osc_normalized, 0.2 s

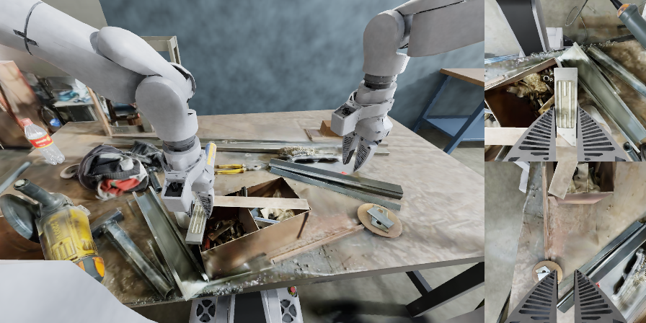R 224 -301 252, 7 -16 -99, 93 38 0, 29. L 103 139 177, 8 0 -100, 3 100 0, 38. Base. Camera -222 24 620, 78 0 -63, 0 -100 1

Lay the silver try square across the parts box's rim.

[0.000, 0.000, 0.000, 0.000, 0.000, 0.000, 0.49, 0.011, -0.002, 0.003, 0.000, -0.007, 0.004, 0.60, 0.000, 0.000, 0.000]
